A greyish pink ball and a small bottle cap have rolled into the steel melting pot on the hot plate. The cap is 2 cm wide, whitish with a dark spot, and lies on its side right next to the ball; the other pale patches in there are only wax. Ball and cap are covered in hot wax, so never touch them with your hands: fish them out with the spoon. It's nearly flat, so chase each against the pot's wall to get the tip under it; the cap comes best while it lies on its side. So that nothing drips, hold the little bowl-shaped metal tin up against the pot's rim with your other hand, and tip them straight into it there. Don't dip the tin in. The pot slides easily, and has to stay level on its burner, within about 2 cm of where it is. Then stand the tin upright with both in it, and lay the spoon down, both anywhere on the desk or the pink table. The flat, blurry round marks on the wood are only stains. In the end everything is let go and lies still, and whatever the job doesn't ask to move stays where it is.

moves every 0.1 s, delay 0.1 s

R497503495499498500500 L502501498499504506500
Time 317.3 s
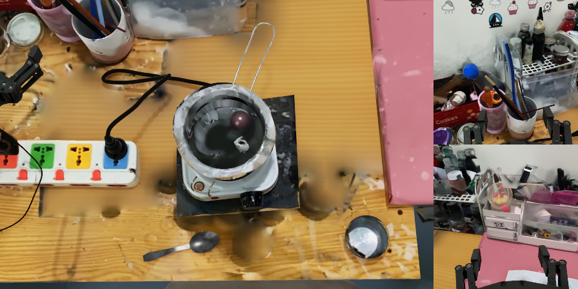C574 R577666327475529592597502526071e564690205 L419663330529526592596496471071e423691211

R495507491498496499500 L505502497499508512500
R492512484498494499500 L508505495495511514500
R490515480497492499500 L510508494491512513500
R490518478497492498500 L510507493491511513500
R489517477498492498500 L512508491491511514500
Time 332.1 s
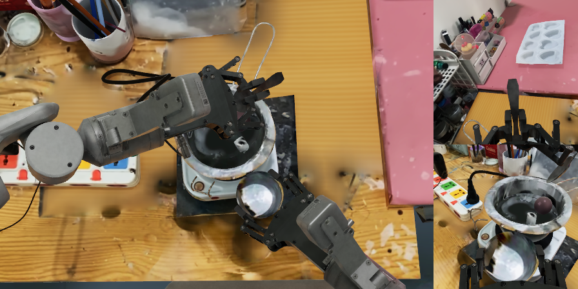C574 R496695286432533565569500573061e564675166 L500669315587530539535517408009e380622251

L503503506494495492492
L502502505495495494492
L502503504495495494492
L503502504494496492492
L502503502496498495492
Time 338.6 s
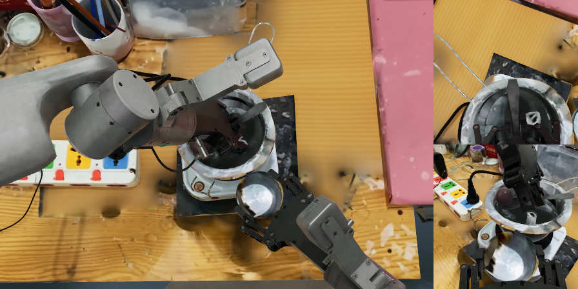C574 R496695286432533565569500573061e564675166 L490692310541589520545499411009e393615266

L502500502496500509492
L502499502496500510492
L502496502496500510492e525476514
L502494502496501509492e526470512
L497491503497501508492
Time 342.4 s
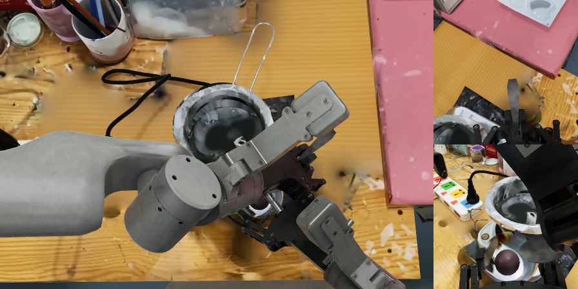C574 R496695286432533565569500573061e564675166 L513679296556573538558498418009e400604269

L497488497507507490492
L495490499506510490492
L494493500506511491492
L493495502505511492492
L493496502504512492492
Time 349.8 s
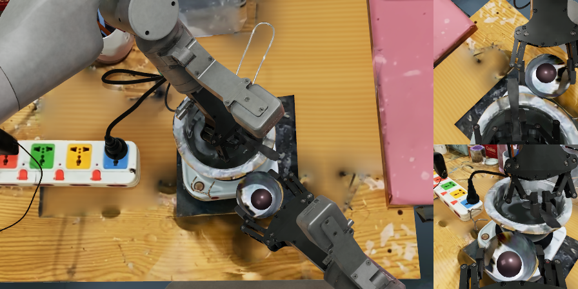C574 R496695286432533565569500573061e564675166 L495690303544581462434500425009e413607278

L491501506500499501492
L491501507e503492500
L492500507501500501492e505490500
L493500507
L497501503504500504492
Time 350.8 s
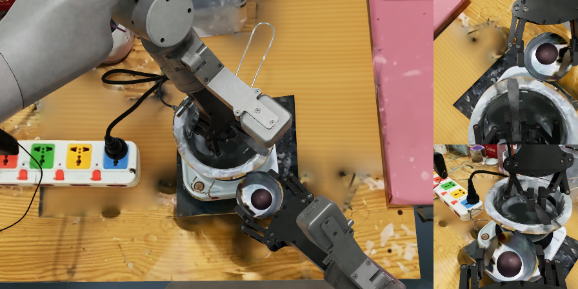C574 R496695286432533565569500573061e564675166 L491692306530592474435500424009e417599277

L501497498507501508492e511482497
L501495499506501508492
L499491500505500507492
L498487501504500505492
L498491501503501503492
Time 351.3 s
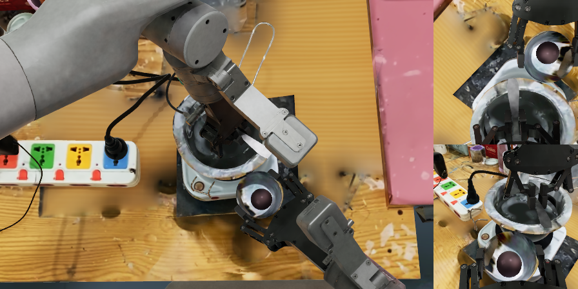C574 R496695286432533565569500573061e564675166 L491689305518597484435500424009e421592275

L500497500
hold
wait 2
L503500501500496500492
L505500502500493500492
L509499502500488501492
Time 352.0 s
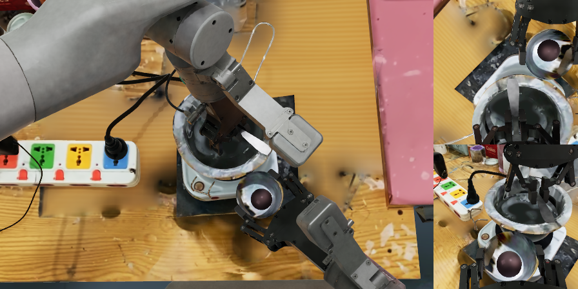C574 R496695286432533565569500573061e564675166 L492688306518597486439500421009e422590275

L511499503501483501492
L512499503501482501492
L511499502500482501492
L511499502500483500492e498508503
L511499502499483500492e497511504
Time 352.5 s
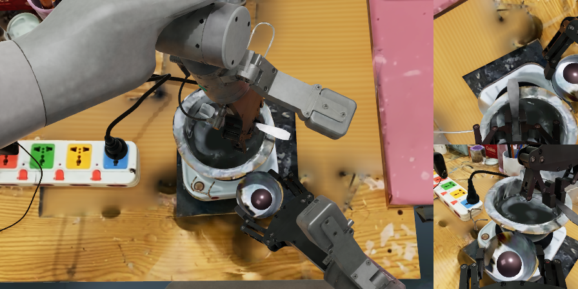C574 R496695286432533565569500573061e564675166 L497687308519598494468500405009e423591275

L511499500499482499492
L510499502500482499492
L509499500499482499492
L509499499499482499492
L508499498499482499492
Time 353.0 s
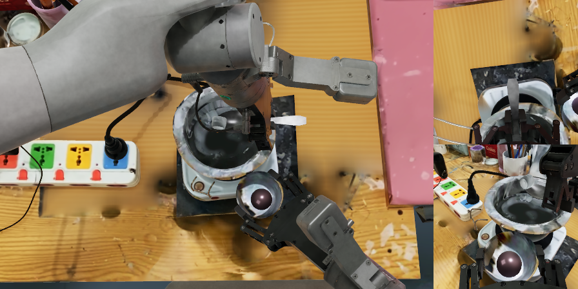C574 R496695286432533565569500573061e564675166 L502687309521598500503500400009e422596277

L508499498499482499492
L508499497499482498492
L508498495499483497492e499501500
L508498493499483497492e503487497
L506497497501482499492
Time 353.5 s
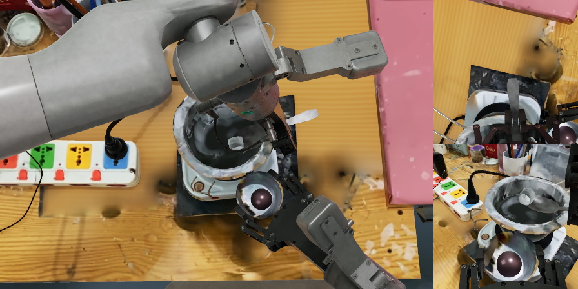C574 R496695286432533565569500573061e564675166 L506686307523597506537497407009e420599278

L508498493501484498492
L510498490502485497492
L510498489502489497492e506485496
L509498490502494498492e506490498
L506499493502497499492
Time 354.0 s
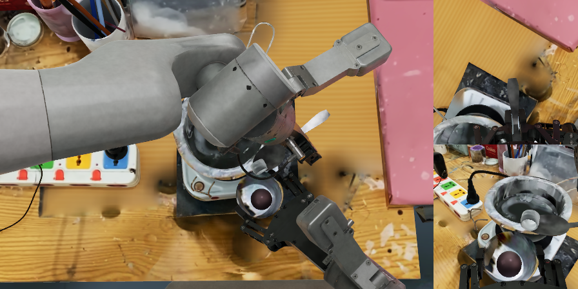C574 R496695286432533565569500573061e564675166 L511685303526596514558497419009e421593276

L505499494501498499492
L503496496505499493492
L500494498509500488492
L497494496509500486492e459521492
L497495495509500485492e460525491
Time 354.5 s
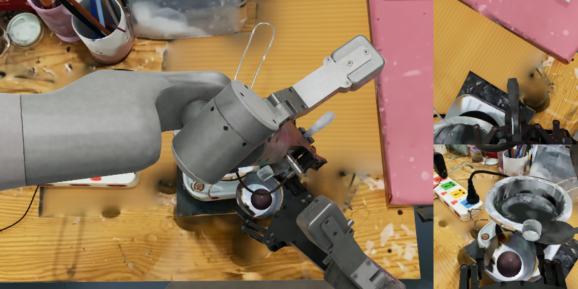C574 R496695286432533565569500573061e564675166 L512682302539588527558499419009e414595274

L497496494507500487492
L497496494506500490492
L497495496506500491492
L497494496505500492492
L502492500500499498492
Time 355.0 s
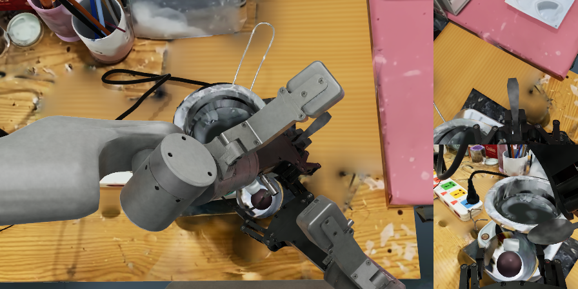C574 R496695286432533565569500573061e564675166 L511679300555575537558498418009e402602270

L507491504496499503492
L507490507e508497505
L503495504
hold
L500500502
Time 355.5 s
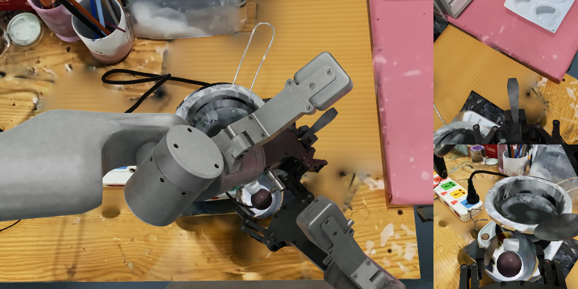C574 R496695286432533565569500573061e565675166 L513677301553577535558497419009e403601271

L500500502
hold
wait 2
R512503494 L493502491498502504492
R523506488499499500490 L486504481497504507492
R528511487498498499490 L485511477497505509492
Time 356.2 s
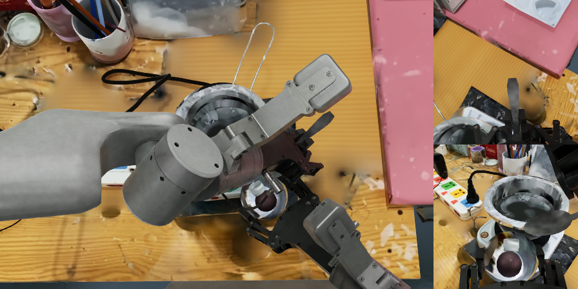C574 R500696284431533564568500573061e566673164 L510677298550581532556498417009e403601271

R528510490499498498490 L484521475496505510492
R526511492 L486523475496505509492e502505503
R525512492498499498490 L487524477497504508492e503508505
R525513492498498498490 L488526477496504508492
R525511493498498498490 L488528477496505509492
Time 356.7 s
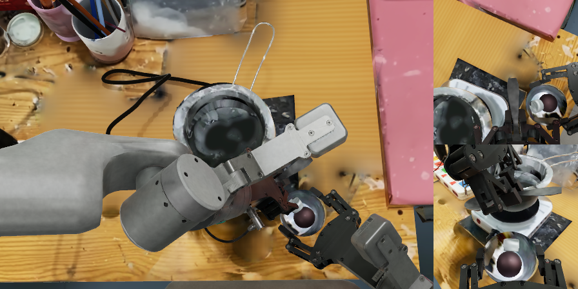C574 R513700279429535561565500576061e573667160 L503689287538589524550502413009e404602271

R525513493498498498490 L488529479497505509492
R525514493499498498490 L487530479497505509492
R525514493498498498490 L487529479496505509492e508514509
R524515494 L487530480496505509492e509517509
R523517494499498498490 L488531482497505509492
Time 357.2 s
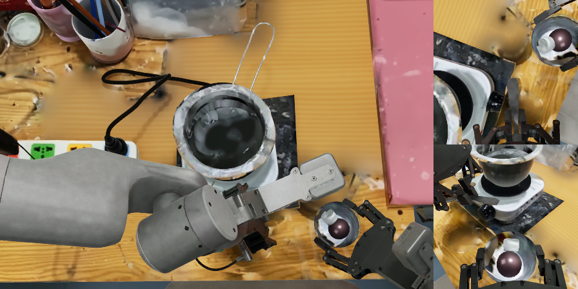C574 R525706276428538558562500578061e577663159 L496703277525595517541505409009e409606275

R521518494 L488530484497505509492
R513511497 L493518490498503505492
R510510497499499499490 L494515493499503504492
R509511497 L494517493499503505492
R509512499 L494518492498503505492
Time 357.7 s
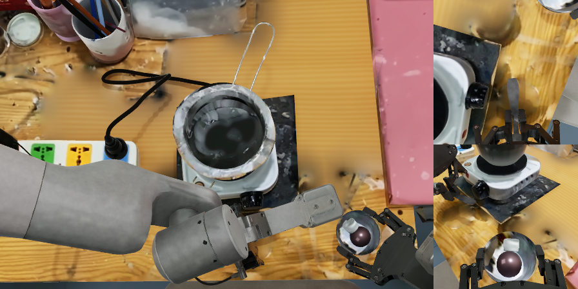C574 R532712274427540555560500580061e580663160 L492714272515598513534507406009e414610279

R507509499 L495515494498502504492
R506507499 L496511495499501503492
R504506500 L497509497499502503492
R502506500 L498508498499502503492e503509502
R501505500499499500490 L498508498e502510502
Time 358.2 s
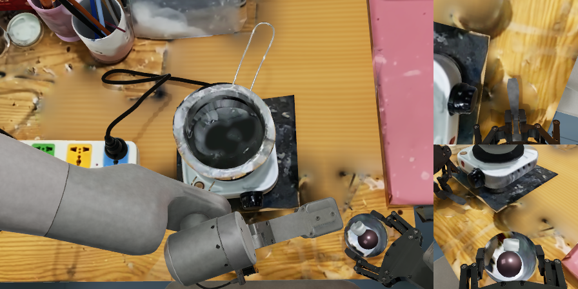C574 R534716273427540555560500580061e580663161 L491719271510599511531507405009e418614280

R501506499 L500507497499501501492
R501505500 L499507498
R500505500 L499508498499501502492
R500503500 L499505498
L499502498
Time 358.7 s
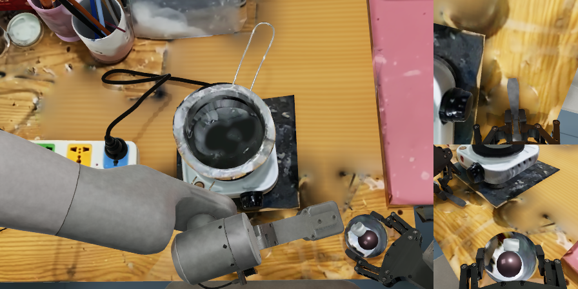C574 R534718273427541554560501580061e581664162 L491722271508599510529507405009e419616281

L498501498
L499501498
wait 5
R500500500500500500514 L500499500500500500514
L500499500500500500508
R500500500500500500508 L500498500500500500512
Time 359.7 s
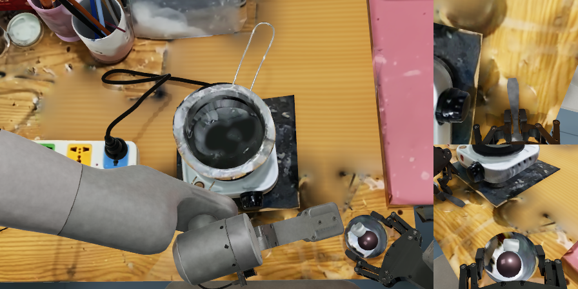C574 R534718273427541554560500580068e581664162 L490722270508599510529507405017e420616281

L500498500500500500506
R501497499 L500494501
R502493499 L500491501
R505485497 L501484502501500500509
R507479494 L501479501501500500509
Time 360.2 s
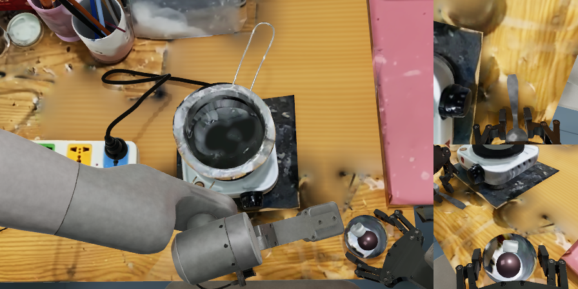C574 R535715273427541554560501580069e581662160 L490719270507599509529507405025e419613281

R509476493 L501476503501500499518
R510474492 L501475503501500499514
R506485495 L501484502501500500508
R502496498 L501494502
Le497503500
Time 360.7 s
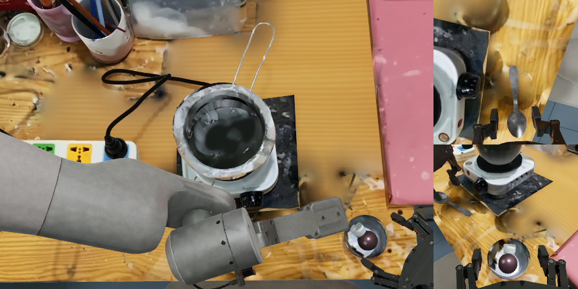C574 R538707271427541554560500580069e582658157 L490711270507599510530507405043e418608279

Le497504500
hold
hold
hold
hold
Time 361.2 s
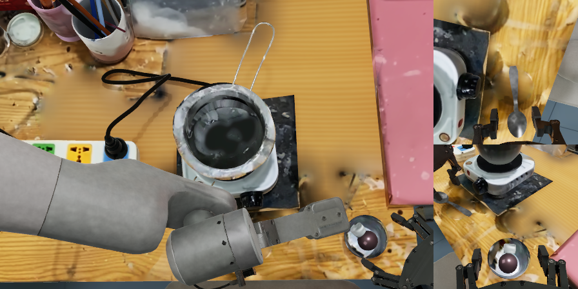C574 R538707270427541554560500580069e582658157 L490710270507599510529507405043e417608279

hold
hold
hold
hold
hold
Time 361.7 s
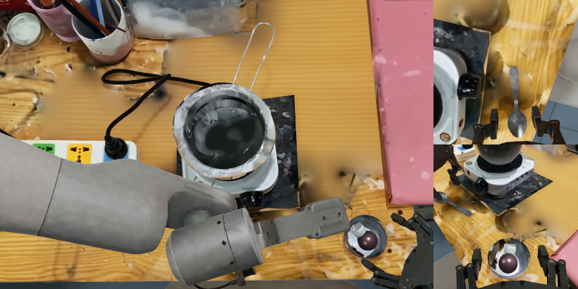C574 R538706270427541554560500580069e582657157 L490710270507599510529508405043e417608279

hold
hold
hold
hold
hold
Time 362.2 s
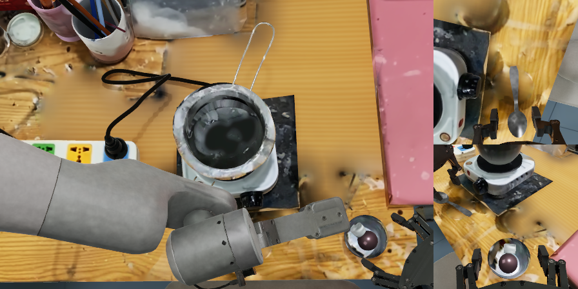C574 R538706270427541554560500580069e582657157 L490710270507599510529508405043e417608279

done
